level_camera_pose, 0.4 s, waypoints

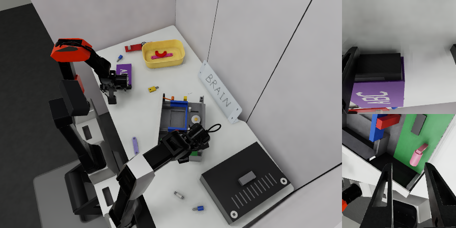R 33 952 414, 1 84 54, 23 53 -82, 30. L -306 1139 824, -2 96 29, -100 0 -6, 96. Camera 1157, 0 86 51, 100 0 0
R508738353501584554523553418030 L424785456498596529400500494096

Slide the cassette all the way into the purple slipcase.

R515738351502584555507555417030 L423785459499595530400501493096
